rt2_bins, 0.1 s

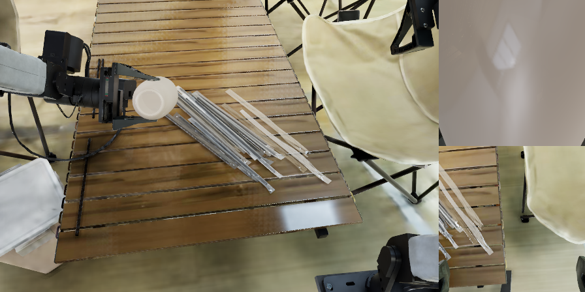R 270 -353 298, 45 1 -89, 0 -100 -2, 98. L 359 69 123, -15 -99 -7, 64 -15 75, 76. Camera -81 2 551, 59 -10 -80, -10 -99 5

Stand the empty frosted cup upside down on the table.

0 128 128 128 128 128 128 0 127 129 128 133 159 129 75
